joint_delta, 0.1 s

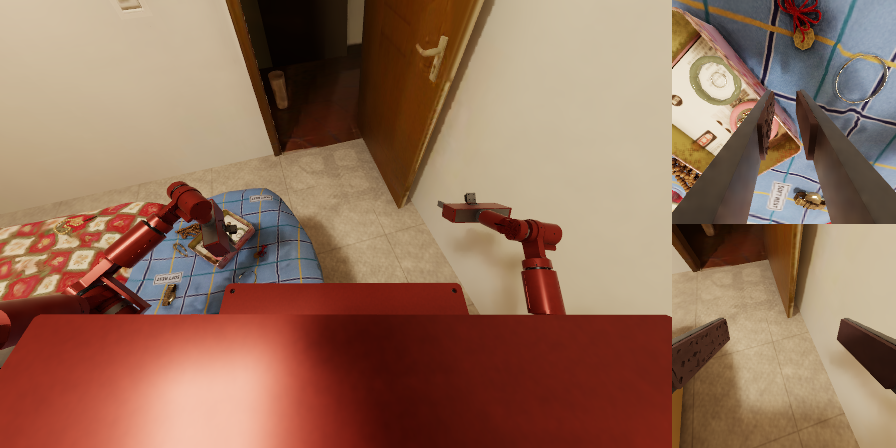R joints 112 -77 -86 -77 17 52 -9, 609 -406 140, 75 0 -66, 1 -100 0, 94. L joints -111 -70 130 -92 -27 96 29, 466 385 95, 1 0 -100, -92 -38 -1, 18. Torso joints 48. Base. Camera 113 0 812, 52 2 -85, 0 -100 -2

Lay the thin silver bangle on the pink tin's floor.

L505501499489502503495499 B500500500
